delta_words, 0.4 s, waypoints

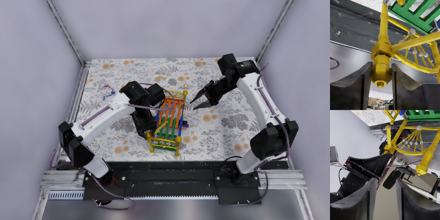R 113 674 424, -66 75 -2, 56 48 -68, 26. L -85 747 322, 0 100 -1, 92 1 39, 25. Camera 949, -2 86 51, 100 2 0

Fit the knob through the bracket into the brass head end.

R right 0 tipaway 0 open 1 L right 0 cw 1 open 14
